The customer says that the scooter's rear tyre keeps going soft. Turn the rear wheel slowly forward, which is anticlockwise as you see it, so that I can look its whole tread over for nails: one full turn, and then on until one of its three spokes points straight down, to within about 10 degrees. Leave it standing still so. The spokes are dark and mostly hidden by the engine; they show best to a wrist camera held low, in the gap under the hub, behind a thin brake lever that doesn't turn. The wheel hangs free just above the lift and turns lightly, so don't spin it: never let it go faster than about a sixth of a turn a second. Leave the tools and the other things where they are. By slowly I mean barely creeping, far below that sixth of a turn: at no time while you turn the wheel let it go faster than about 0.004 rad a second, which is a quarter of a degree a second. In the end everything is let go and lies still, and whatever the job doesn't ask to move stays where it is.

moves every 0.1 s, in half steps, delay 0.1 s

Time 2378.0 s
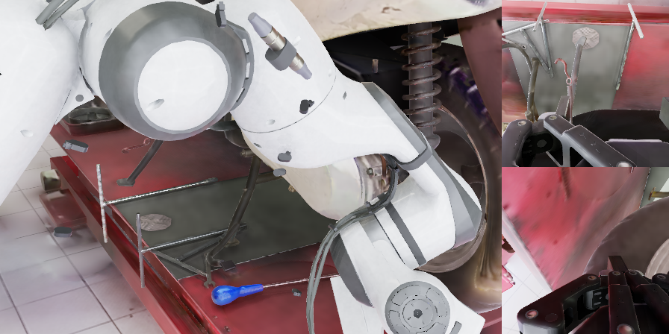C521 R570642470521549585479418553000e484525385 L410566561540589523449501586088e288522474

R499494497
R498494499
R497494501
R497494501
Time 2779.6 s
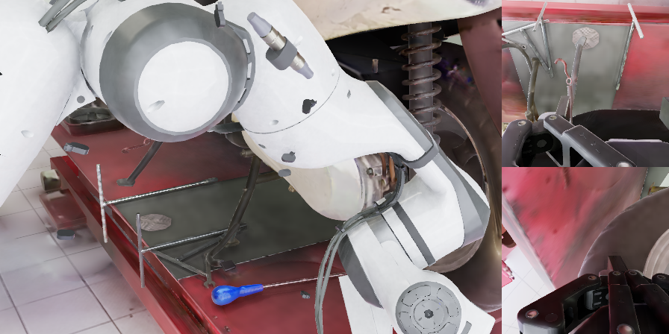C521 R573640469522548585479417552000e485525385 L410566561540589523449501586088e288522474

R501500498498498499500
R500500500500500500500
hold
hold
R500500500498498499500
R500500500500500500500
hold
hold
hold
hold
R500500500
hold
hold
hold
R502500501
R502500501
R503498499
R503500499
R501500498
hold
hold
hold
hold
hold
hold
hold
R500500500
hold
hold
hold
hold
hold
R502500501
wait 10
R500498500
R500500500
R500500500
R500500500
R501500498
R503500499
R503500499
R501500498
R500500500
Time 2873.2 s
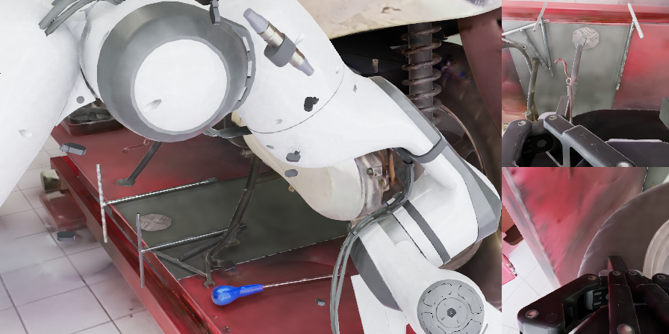C521 R576639467519549585480417552000e485525384 L410566561540589523449501586088e288522474

R522484496502504494500
R522484496502504494500
R522484496502504494500
R522484496502504494500
R522484496502504494500
R522484496502504494500
R522484496502504494500
R522484496502504494500
R522484496502504494500
R522484496502504494500
R522484496502504494500
R522484496502504494500
R522484496501504496500
R522484496502506497500
R522484496501504496500
R522484496502504494500
R522484496501504496500
R522484496502506497500
R522484496501504496500
R522484496502504494500
R522484496501504496500
R523484494502506497500
R523484494501504496500
R523484494502504494500
R523484494501504496500
R523484494501506498500
R523484494501504496500
R522484496502504494500
R522484496501504496500
R522484496502506497500
R522484496501504496500
R522484496502504494500
R522484496501504496500
R522484496502506497500
R523484494501504496500
R523484494502504494500
R523484494501504496500
R522484496502506497500
R522484496501504496500
R523484494502504494500
R523484494501504496500
R523484494502506497500
R523484494501504496500
R523484494502504494500
R523484494501504496500
R523484494502506497500
R523484494502504497500
R522484496502504494500
R522484496502504497500
R522484496502506497500
R522484496501504496500
R522484496502504494500
R522484496501504496500
R522484496502506497500
R522484496501504496500
R523484494502504494500
R523484494501504496500
R522484496502506497500
R523484494501504496500
R523484494502504494500
R523484494502504494500
R523484494502504494500
R523484494502504494500
R523484494502504494500
R523484494502504494500
R523484494502504494500
R523484494502504494500
R523484494502504494500
R522484496502504494500
R523484494502504494500
R523484494502504494500
R522484496502504494500
R523484494502504494500
R523484494502504497500
R523484494502506497500
R523484494501504496500
R522484496502504494500
R522484496501504496500
R522484496501506498500
R522484496501504496500
R522484496502504494500
R522484496501504496500
R523484494502506497500
R522484496501504496500
R522484496502504494500
R523484494501504496500
R523484494502506497500
R523484494501504496500
R523484494502504494500
R523484494501504496500
R523484494502506497500
R523484494501504496500
R523484494502504494500
R523484494501504496500
R523484494502506497500
R523484494501504496500
R523484494502504494500
R523484494501504496500
R523484494502506497500
R523484494502504497500
R523484494502504494500
R523484494502504497500
R522484496502506497500
R522484496501504496500
R522484496502504494500
R522484496501504496500
R522484496502506497500
R522484496501504496500
R522484496502504494500
R523484494501504496500
R523484494502506497500
R523484494501504496500
R522484496502504494500
R523484494501506496500
R523484494502506497500
R523484494501506496500
R523484494502504494500
R523484494501506496500
R523484494502506497500
R523484494501506496500
R523484494502504494500
R523484494502504494500
R523484494502504494500
R523484494502504494500
R523484494502504494500
R523484494502504494500
R523484494502504494500
R523484494502504494500
R523484494502504494500
R523484494502504494500
R523484494502504494500
R523484494502504494500
R523484494502504494500
R523484494502504494500
R523484494501506496500
R523484494502506497500
R523484494501506496500
R523484494502504494500
R523484494501506496500
R523484494502506497500
R523484494501506496500
R523484494502504494500
R523484494501506496500
R523484494502506497500
R523484494501506496500
R523484494502504494500
R523484494501506496500
R523484494502506497500
R523484494501506496500
R523484494502504494500
R523484494501506496500
R523482494502506497500
R523484494501506496500
R523484494502504494500
R523484494501506496500
R523484494502506497500
R523482494501506496500
R523482494502504494500
R523482494501506496500
R523482494502506497500
R523482494501506496500
R524482492502504494500
R524482492501506496500
R524482492502506497500
R523482494501506496500
R524482492502504494500
R524482492501506496500
R524482492501506498500
R524482492501506496500
R524482492502504494500
R523484494501504496500
R523484494502506497500
R523484494501504496500
R523484494502504494500
R523484494501504496500
R523484494502506497500
R523484494501504496500
R523484494502504494500
R523484494501506496500
R523484494502506497500
R523484494501506496500
R523484494502504494500
R523484494502504494500
R523484494502504494500
R523484494502504494500
R523484494502504494500
R523484494502504494500
R523484494502504494500
R523484494502504494500
R523484494502504494500
R523484494502504494500
R523484494502504494500
R523484494502504494500
R523484494502504494500
R523484494502504494500
R523484494501506496500
R523484494502506497500
R523482494501506496500
R523482494502504494500
R523482494501506496500
R524482492502506497500
R523482494501506496500
R523482494502504494500
R524482492501506496500
R524482492502506497500
R524482492501506496500
R524482492502504494500
R524482492501506496500
R524482492502506497500
R524482492501506496500
R524482492502504494500
R524482492501506496500
R524482492502506497500
R524482492501506496500
R524482492502504494500
R524482492501506496500
R524482492502506497500
R524482492501506496500
R524482492502504494500
R524482492501506496500
R524482492502506497500
R524482492501506496500
R524482492502504494500
R524482492501506496500
R524482492502506497500
R524482492501506496500
R524482492502504494500
R524482492501506496500
R524482492502506497500
R524482492501506496500
R524482492502504494500
R524482492501506496500
R524482492502506497500
R524482492501506496500
R524482492502504494500
R524482492501506496500
R524482492502506497500
R524482492501506496500
R524482492502504494500
R524482492501506496500
R524482492502506497500
R524482492501506496500
R524482492502504494500
R524482492502504494500
R524482492502504494500
R524482492502504494500
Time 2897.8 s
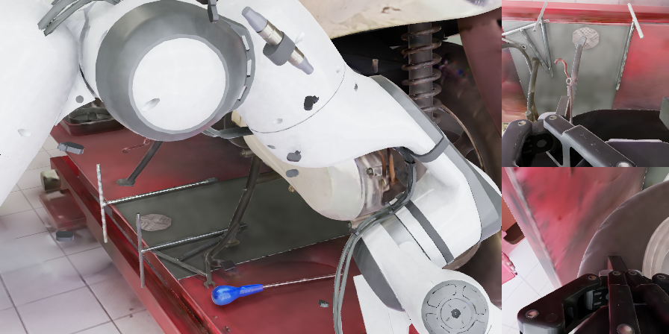C521 R576638466519549585479417552000e485525384 L410566561540589523449501586088e288522474

R524482492502504494500
R523482494502504494500
R523484494502504494500
R523484494501504496500
R523484494501504496500
R523484494501504496500
R523484494501504496500
R523484494501504496500
R523484494501504496500
R523484494501506496500
R522484496502506497500
R522484496501506498500
R522484496502506497500
R522484496501504496500
R522484496501506496500
R522484496502506497500
R522484496501506496500
R522484496502504494500
R523484494501506496500
R523484494502506497500
R523484494501506496500
R523484494502504494500
R523484494501506496500
R523484494502506497500
R523484494501506496500
R523484494502504494500
R523484494501506496500
R523484494502506497500
R523484494501506496500
R523484494502504494500
R523484494501506496500
R523484494502506497500
R523484494501506496500
R523484494502504494500
R523484494501506496500
R523484494502506497500
R523484494501506496500
R523484494502504494500
R523484494501506496500
R523484494502506497500
R523484494501506496500
R523484494502504494500
R523484494501506496500
R523484494502506497500
R523484494501506496500
R523482494502504494500
R523482494501506496500
R523482494502506497500
R523482494501506496500
R523482494502504494500
R523482494501506496500
R523482494502506497500
R523482494501506496500
R523482494502504494500
R523482494501506496500
R524482492502506497500
R524482492501506496500
R524482492502504494500
R524482492502504494500
R523482494502504494500
R523482494502504494500
R523484494502504494500
R523484494502504494500
R523484494502504494500
R523484494502504494500
R523484494502504494500
R523484494502504494500
R523484494502504494500
R523484494502504494500
R523484494502504494500
R523484494502504494500
R523484494501506496500
R523484494501506498500
R523484494501506496500
R523484494502504494500
R523484494501506496500
R523484494502506497500
R523484494501506496500
R523484494502504494500
R523482494501506496500
R523482494502506497500
R523482494501506496500
R523482494502504494500
R523482494501506496500
R523482494502506497500
R524482492501506496500
R524482492502504494500
R524482492501506496500
R524482492502506497500
R524482492501506496500
R524482492502504494500
R524482492501506496500
R524482492502506497500
R524482492501506496500
R524482492500504493500
R524482492501506496500
R524482492502506497500
R523482494501506496500
R523482494502504494500
R523482494501506496500
R523482494502506497500
R523482494501506496500
R523482494502504494500
R524482492501506496500
R523482494502506497500
R524482492501506496500
R524482492502504494500
R524482492501506496500
R524482492502506497500
R524482492501506496500
R524482492502504494500
R524482492501506496500
R524482492502506497500
R524482492501506496500
R524482492502504494500
R524482492501506496500
R524482492502506497500
R524482492501506496500
R524482492502504494500
R524482492502504494500
R523482494502504494500
R523482494500504493500
R523484494500504493500
R523482494500504493500
R523484494500504493500
R523484494500504493500
R523484494500504493500
R523484494500504493500
R523484494500504493500
R523484494500504493500
R523484494500504493500
R523484494500504493500
R523484494501506496500
R523484494501506498500
R523484494501506496500
R523482494500504493500
R523484494501506496500
R523484494501506496500
R523484494501506496500
R523484494500504493500
R523482494501506496500
R523482494501506496500
R523482494501506496500
R523482494500504493500
R523482494501506496500
R523482494501506496500
R523482494501506496500
R523482494500504493500
R523482494501506496500
R523482494501506496500
R523482494501506496500
R524482492500504493500
R524482492501506496500
R523482494502506497500
R523482494501506496500
R523482494500504493500
R523482494501506496500
R523482494502506497500
R523482494501506496500
R523482494500504493500
R523482494501506496500
R523482494502506497500
R523482494501506496500
R524482492500504493500
R523482494501506496500
R523482494502506497500
R523482494501506496500
R523482494502504494500
R523482494501506496500
R524482492502506497500
R524482492501506496500
R523482494502504494500
R524482492501506496500
R524482492502506497500
R524482492501506496500
R524482492502504494500
R524482492501506496500
R524482492502506497500
R523482494501506496500
R524482492502504494500
R524482492502504494500
R524482492502504494500
R523482494500504493500
R523484494500504493500
R523484494499506494500
R523484494499506494500
R523484494499506494500
R523484494499506494500
R523484494499506494500
R523484494500506493500
R523484494499506494500
R523484494499506494500
R523484494499506494500
R523484494501506496500
R523484494501506498500
R523484494501506496500
R523484494500504493500
R523484494501506496500
R523484494501506496500
R523484494501506496500
R523484494500504493500
R523484494501506496500
R523484494501506496500
R523484494501506496500
R523484494500504493500
R523484494501506496500
R523484494501506496500
R523482494501506496500
R523482494500504493500
R523482494501506496500
R523482494501506496500
R523482494501506496500
R523482494500504493500
R523482494501506496500
R523482494501506496500
R523482494501506496500
R523482494500504493500
R523482494501506496500
R523482494501506496500
R523482494501506496500
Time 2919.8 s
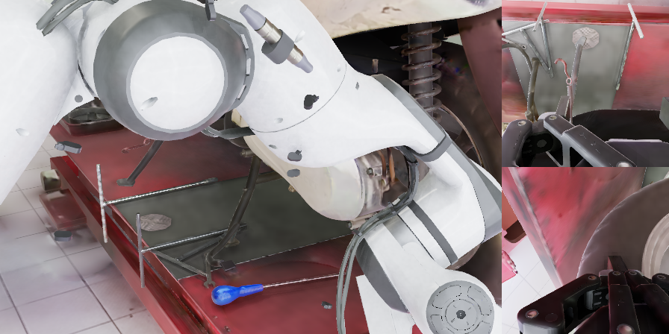C521 R577637465518549585480417552000e485525383 L410566561540589523449501586088e288522474

R523482494500504493500
R524482492501506496500
R523482494501506496500
R523482494501506496500
R524482492500504493500
R523482494501506496500
R523482494502506497500
R523482494501506496500
R523482494500504493500
R523482494501506496500
R523482494502506497500
R523482494501506496500
R523482494500504493500
R523482494501506496500
R524482492502506497500
R523482494501506496500
R523482494500506493500
R524482492501506496500
R524482492502506497500
R524482492501506496500
R524482492500506493500
R524482492500506493500
R524482492500506493500
R524482492500506493500
R524482492500506493500
R523482494500506493500
R524482492500506493500
R524482492500506493500
R524482492500506493500
R524482492500506493500
R524482492500506493500
R523482494500506493500
R524482492500506493500
R524482492500506493500
R524482492501506496500
R524482492502506497500
R524482492501506496500
R524482492500506493500
R524482492501506496500
R524482492502506497500
R524482492501506496500
R524482492500506493500
R524482492501506496500
R524482492502506497500
R524482492501506496500
R524482492500506493500
R524482492501506496500
R524482492502506497500
R524482492501506496500
R524482492500506493500
R524482492501506496500
R524482492502506497500
R524482492501506496500
R524482492500506493500
R524482492501506496500
R524482492501506498500
R524482492501506496500
R524482492500504493500
R524482492501506496500
R523482494501506496500
R523482494501506496500
R523482494500504493500
R523482494501506496500
R523482494502506497500
R523482494501506496500
R523482494500504493500
R523482494501506496500
R524482492502506497500
R524482492501506496500
R524482492500504493500
R524482492501506496500
R523482494502506497500
R523482494501506496500
R523482494502506494500
R523482494501506496500
R523482494502506497500
R523482494501506496500
R523482494502506494500
R523482494501506496500
R523482494502506497500
R523482494501506496500
R523482494502506494500
R523482494502506494500
R523482494502506494500
R523482494502506494500
R523482494502506494500
R523482494502506494500
R523482494502506494500
R523482494502506494500
R523482494502506494500
R523482494502506494500
R523482494502506494500
R523482494502506494500
R523482494502506494500
R523482494502506494500
R524482492501506496500
R524482492502506497500
R524482492501506496500
R524482492502506494500
R524482492501506496500
R524482492502506497500
R524482492501506496500
R524482492502506494500
R524482492501506496500
R524482492502506497500
R524482492501506496500
R524482492500506493500
R524482492501506496500
R524482492502506497500
R524482492501506496500
R524482492500506493500
R524482492501506496500
R524482492502506497500
R524482492501506496500
R524482492500506493500
R524482492501506496500
R524482492502506497500
R524482492501506496500
R524482492500506493500
R524482492501506496500
R524482492502506497500
R524482492501506496500
R524482492500506493500
R524482492501506496500
R524482492502506497500
R524482492501506496500
R524482492500506493500
R524482492501506496500
R524482492502506497500
R524482492501506496500
R524482492500506493500
R524482492501506496500
R524482492502506497500
R524482492501506496500
R524482492500506493500
R524482492501506496500
R524482492501506496500
R524482492501506496500
R524482492500506493500
R524482492501506496500
R524482492501506496500
R524482492501506496500
R524482492500506493500
R524482492500506493500
R524482492500506493500
R524482492500506493500
R524482492500506493500
R524482492500506493500
R524482492500506493500
R524482492500506493500
R524482492500506493500
R524482492500506493500
R524482492500506493500
R524482492500506493500
R524482492500506493500
R524482492500506493500
R524482492501506496500
R524482492501506496500
R524482492501506496500
R524482492500506493500
R524482492501506496500
R524482492501506496500
R524482492501506496500
R524482492500506493500
R524482492501506496500
R526482491501506496500
R526482491501506496500
R524482492500506493500
R524482492501506496500
R524482492502506497500
R524482492501506496500
R524482492500506493500
R524482492501506496500
R524482492502506497500
R524482492501506496500
R524482492500506493500
R524482492501506496500
R524482492502506497500
R524482492501506496500
R526482491500506493500
R524482492501506496500
R524482492502506497500
R526482491501506496500
R526482491500506493500
R524482492501506496500
R524482492501506498500
R524482492501506496500
R524482492500506493500
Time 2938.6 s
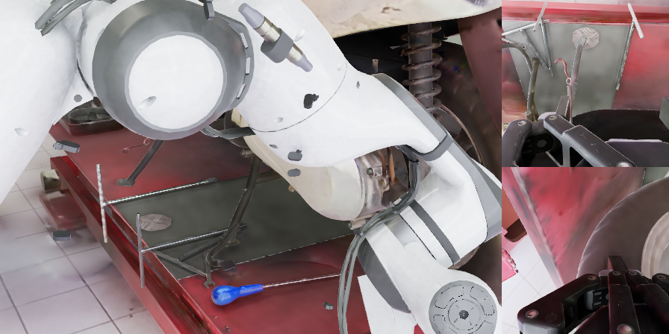C521 R577637464518549585480417552000e485525383 L410566561540589523449501586088e288522474

R524482492501506496500
R524482492501506496500
R524482492501506496500
R524482492500504493500
R524482492501506496500
R524482492502506497500
R524482492501506496500
R524482492500506493500
R524482492501506496500
R524482492502506497500
R524482492501506496500
R524482492500506493500
R524482492501506496500
R524482492502506497500
R524482492501506496500
R524482492500506493500
R524482492500506493500
R524482492500506493500
R524482492500506493500
R524482492500506493500
R524482492500506493500
R524482492500506493500
R524482492500506493500
R524482492500506493500
R524482492500506493500
R524482492500506493500
R524482492500506493500
R524482492500506493500
R524482492500506493500
R524482492501506496500
R524482492502506497500
R524482492501506496500
R524482492500506493500
R524482492501506496500
R524482492502506497500
R524482492501506496500
R524482492500506493500
R524482492501506496500
R524482492501506496500
R524482492501506496500
R524482492500506493500
R524482492501506496500
R524482492501506496500
R524482492501506496500
R524482492500506493500
R524482492501506496500
R524482492501506496500
R524482492501506496500
R524482492500506493500
R524482492501506496500
R524482492501506496500
R524482492501506496500
R524482492500506493500
R524482492501506496500
R524482492501506496500
R524482492501506496500
R526480491500506493500
R526480491501506496500
R524482492501506496500
R524482492501506496500
R524482492502506494500
R524482492501506496500
R524482492502508497500
R524482492501506496500
R524482492502506494500
R524482492501506496500
R524482492502508497500
R524482492501506496500
R524482492502506494500
R524482492501506496500
R524482492502508497500
R524482492501506496500
R524482492502506494500
R526482491501506496500
R526482491502508497500
R526480491501506496500
R524480492502506494500
R524480492502506494500
R524482492502506494500
R524482492502506494500
R524482492502506494500
R524482492502506494500
R524482492502506494500
R524482492502506494500
R524482492502506494500
R524482492502506494500
R524482492502506494500
R524482492502506494500
R524482492502506494500
R524482492502506494500
R524482492501506496500
R524482492502508497500
R524482492501506496500
R524480492502506494500
R524480492501506496500
R524480492502508497500
R524480492501506496500
R524482492502506494500
R526480491501506496500
R526480491502506497500
R524480492501506496500
R524482492502506494500
R524482492501506496500
R524482492502508497500
R524482492501506496500
R524482492502506494500
R524482492501506496500
R524482492502508497500
R524482492501506496500
R524482492502506494500
R524482492501506496500
R524482492502508497500
R524482492501506496500
R524482492502506494500
R524482492501506496500
R524482492502508497500
R524482492501506496500
R524480492502506494500
R524482492501506496500
R524482492502508497500
R524482492501506496500
R524482492502506494500
R524480492501506496500
R524480492502508497500
R524480492501506496500
R526480491502506494500
R526480491501506496500
R524480492502508497500
R524482492501506496500
R524482492502506494500
R524482492501506496500
R524482492502508497500
R524482492501506496500
R524482492502506494500
R524482492501506496500
R524480492502508497500
R524482492501506496500
R524482492502506494500
R524480492502506494500
R524482492502506494500
R524482492502506494500
R524480492502506494500
R524480492502506494500
R524482492502506494500
R524480492502506494500
R524480492502506494500
R524482492502506494500
R524482492502506494500
R524482492502506494500
R524480492502506494500
R524482492502506494500
R524482492501506496500
R524480492502508497500
R524480492501506496500
R524480492502506494500
R526480491501506496500
R526480491502508497500
R524480492501506496500
R524482492502506494500
R524482492501506496500
R524482492502506497500
R524482492501506496500
R524482492502506494500
R524482492501506496500
R524482492502506497500
R524482492501506496500
R524482492502506494500
R524482492501506496500
R524482492502506497500
R524482492501506496500
R524482492502506494500
R524482492501506496500
R524482492502506497500
R524482492501506496500
R524482492502506494500
R524482492501506496500
R524482492502506497500
R524482492501506496500
R524480492502506494500
R524482492501506496500
R524482492502506497500
R524482492501506496500
R524482492500506493500
R524482492501506496500
R524482492501506498500
R524482492501506496500
R524482492500506493500
